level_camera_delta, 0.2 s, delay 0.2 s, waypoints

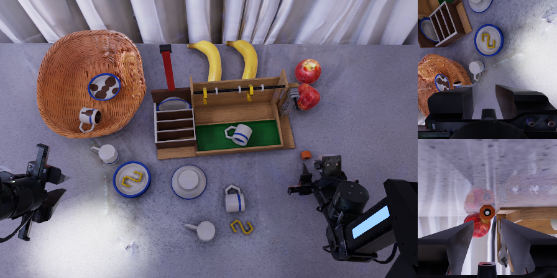R 284 772 257, -8 51 86, -100 -2 -8, 36. L -283 602 161, 20 89 42, -26 46 -85, 26. Camera 804, 1 92 40, 100 -1 0

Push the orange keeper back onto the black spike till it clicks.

R500500502502499500501 L500501500500499500499
